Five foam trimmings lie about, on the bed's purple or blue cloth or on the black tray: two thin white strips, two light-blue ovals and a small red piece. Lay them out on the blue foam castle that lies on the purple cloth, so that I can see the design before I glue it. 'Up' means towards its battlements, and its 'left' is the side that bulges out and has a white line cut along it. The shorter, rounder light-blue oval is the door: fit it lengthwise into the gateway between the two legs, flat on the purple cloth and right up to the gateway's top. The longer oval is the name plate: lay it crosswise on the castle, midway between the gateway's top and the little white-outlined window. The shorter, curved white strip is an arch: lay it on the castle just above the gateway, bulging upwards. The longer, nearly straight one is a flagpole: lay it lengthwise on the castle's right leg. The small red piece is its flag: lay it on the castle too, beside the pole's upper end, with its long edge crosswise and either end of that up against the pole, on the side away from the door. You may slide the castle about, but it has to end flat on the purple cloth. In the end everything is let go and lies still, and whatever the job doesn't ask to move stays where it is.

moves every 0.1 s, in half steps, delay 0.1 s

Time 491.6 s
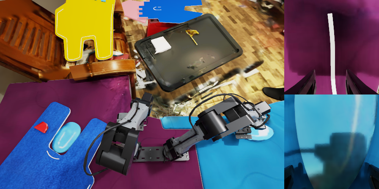C561 R629708305535594496493499400098 L485708311471596499502502600040

R503522497 L501510504
R500524497 L501512501
R497522494 L500514503
R494518494 L500516503
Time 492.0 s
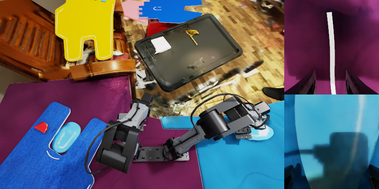C561 R630710306536593497493499400098 L485710311471596499502502600040

R493514493 L501516507
R492514494 L503514509
R492514494 L503514509
R500500500500500500500 L500500500500500500500
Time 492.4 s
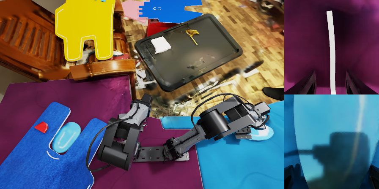C561 R630710306536593497493499400098 L484711311471596498502502600040

hold
L500498500
L500496500
L500494500
L500494500
R500500500500500500460 L500494500500500500460
R500500500500500500460 L500494500500500500460
R500500500500500500460 L500494500500500500485
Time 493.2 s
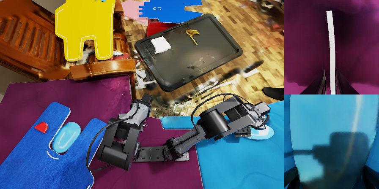C561 R630710306536593497493499400081 L484711311471596498502502600010

R500500500500500500460 L500496500
R500500500500500500460 L500496500
L500496500
R508490503 L500490508
R520480506 L500486517
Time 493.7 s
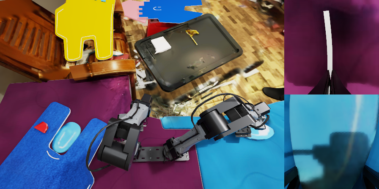C561 R631710306536593497493499400081 L484711311471596498502502600004

R520456506 L501468521
R511440503 L502454523
R490434507499496504490 L498440516
R477428514499492504490 L496432504
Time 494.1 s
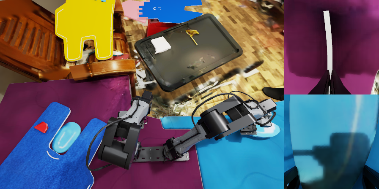C561 R635704307537593497493500400081 L485707314472596499503502600004

R458440532499486501490 L490434501499496501496
R447448549501478499490 L484438501496494501496
R438462563501472499490 L473456512496486501496
R431478561500470500490 L464470523496482501496
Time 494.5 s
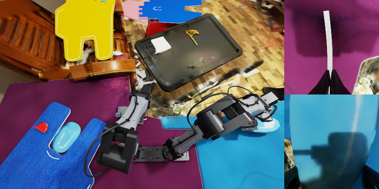C561 R631697312536593499499499400081 L484698317472596499500501600004

R427488557500470500490 L456484532496478501496
R424490557500468500490 L453490537499480501496
R425486555501468499490 L450490543501480501496
R430482557503468497490 L448488547504480501496
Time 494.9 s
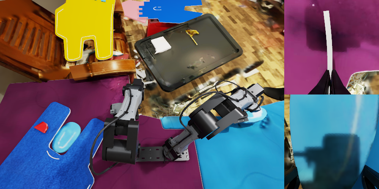C561 R620696322535594503514498401081 L477696321472596492487504599004

R427482554506468497490 L445488550504480501496
R426484552506468497490 L441490548507480502496
R423484550504466499490 L438490546506482503496
R426484550506466497490 L436490543506482503496
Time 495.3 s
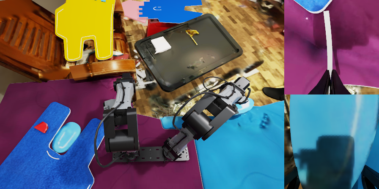C561 R609695331534594508530498405081 L469696326474596488474504596004

R423484547506466497490 L434490541506482503496
R419486542504466499490 L434490538506482503496
R417486541504464499490 L433492534506484503496
R417488538504464499490 L432492530504484504496
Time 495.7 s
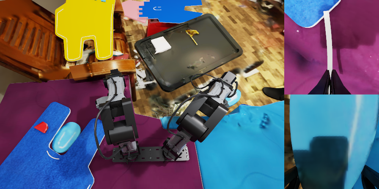C561 R597694339532594514546498411081 L459695331475596486463504593004

R415490532506464500490 L429492527504484504496
R413490531506464500490 L427492526504484504496
R413490528506462500490 L426492524504484504496
R412490527506462500490 L426492521504484504496
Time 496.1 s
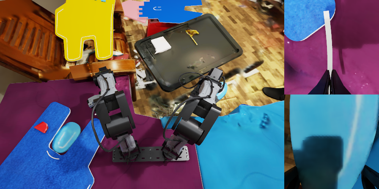C561 R584694345529594520561498421081 L449695334477596484453504588004

R410492522506462500490 L426492516503484503496
R411492520504462499490 L426492513503484503496
R409492515504460501490 L425494509503484503496
R409492513504460501490 L426494504500484503496
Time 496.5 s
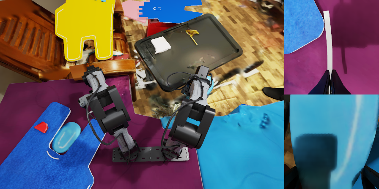C561 R570693349524594526576498435081 L437695336478596483445502583004

R408494508504460501490 L428494500500484503496
R407496504503460500490 L429494499500486503496
R407496501501460501490 L429494493499486501496
R408496497501458501490 L428494492499486501496
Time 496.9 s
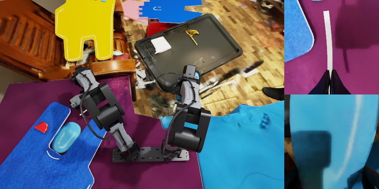C561 R556693352519593531587498451081 L426694336479596482437501578004

R408496494503458503490 L428496489499486501496
R407498487503458503490 L430496487499486501496
R407498487501458501490 L431496486499486501496
R407500484501456501490 L430496485499486501496
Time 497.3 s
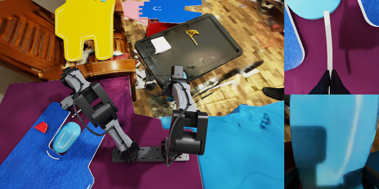C561 R542692352512593534596498471081 L415694334481596480431501572004

R408500480500456503490 L430496482499486501496
R411500477500456503490 L431496480499488501496
R411500474501456504490 L433498476499488501496
R410502473501456504490 L433500476497488500496
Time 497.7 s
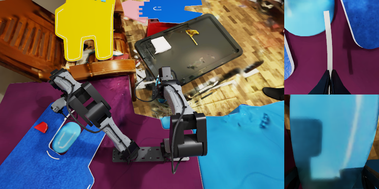C561 R526692351503593536600498496081 L403694332482596479424500565004

R411502469500456503490 L434504475497488500496
R413500470503456503490 L434506472497488500496
R413502467503456503490 L437506469497488500496
R416502465503456503490 L437506466499488501496
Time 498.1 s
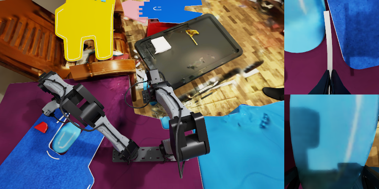C561 R513693348496593535599498516081 L394695328484596478420501560004

R414502466501454504490 L437506466499488501496
R416500467501454504490 L438508465497488500496
R416502465501456504490 L438510465497488500496
R416504465501456504490 L443510464497488500496
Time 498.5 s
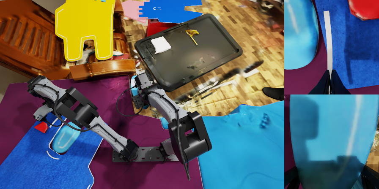C561 R500693343489594533592498538081 L384696324485596477416500554004

R416510462501456504490 L451508464497490500496
R419516462501458504490 L457506467497490500496
R424520462503460506490 L469506474497494500496
R434522463501464504490 L478506480
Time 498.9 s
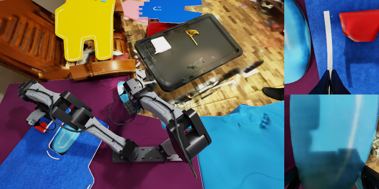C561 R487694337481594530582498557081 L377698319487596476413500549004

R448522467501470504490 L485504484
R458522471499474504490 L486502491
R465520472499478504490 L487502493
R471518475499482504490 L490502493
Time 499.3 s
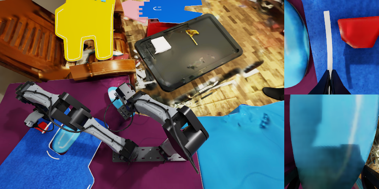C561 R479697333477593527573498568081 L375698318487596475413501549004

R475516477499484504490 L492502491
R479514478499486504490 L490502493
R486512483500488503490 L490502493
R486514480500488503490 L490502493
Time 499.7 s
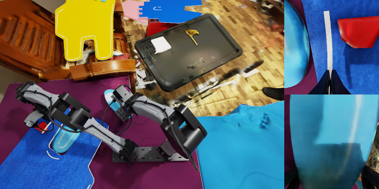C561 R476698331475593526569498573081 L375698318487596475413501549004

R486514480499488501490 L490502493
R485514479497488503490 L490502493
R486512483497488503490 L490502493
R489510486499492504490 L492502494
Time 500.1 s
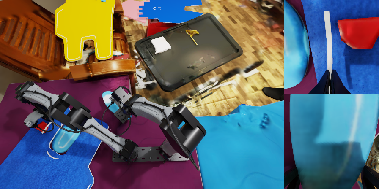C561 R474699330474593525566498575081 L375698317487596475413501549004

R493510487499492504490 L492502494
R495508489497494503490 L493502496
R496508487499494501490 L493502496
R496508487499494501490 L493502496
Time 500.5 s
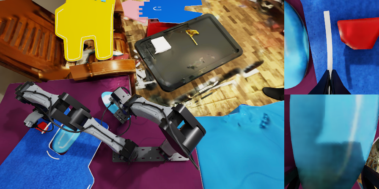C561 R474699329474593525565498576081 L375698317487596475413501549004

R497508489499494501490 L493502496
R497506489 L494502494
R499508490 L493502496
R499508490 L493502496
R499508490 L493502496
R499508490 L493502496
R499508490 L493502496
R499506490 L493502496
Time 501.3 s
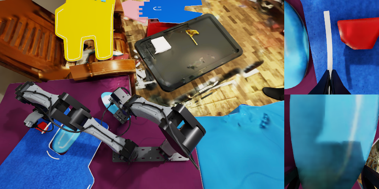C561 R473699329474593525565498576081 L375698317487596475413501549004

R496502493 L493502496
R496500496 L494500494
R496498499 L496500496
hold
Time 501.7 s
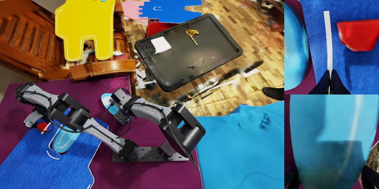C561 R473700328473593524564498577081 L374699317487596475413501549004

hold
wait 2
R499504499 L499504501
R499510499 L501510501
R501516499 L501516501
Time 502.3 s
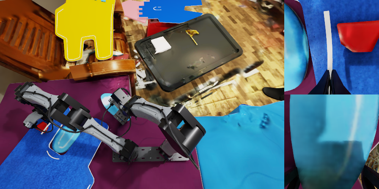C561 R473700328473593524563499577081 L374698317487596474413501549004

R500518500 L501520501
R499518501 L504522501
R499518501 L504522501
R499518501 L506524503
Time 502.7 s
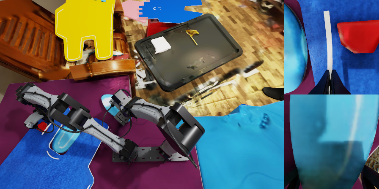C561 R473703328473593524563499578081 L374701316487596474413501549004

R500518503 L503520503
R500518503 L503518506500500500496
R500518503 L503518506
R500518503 L504522504
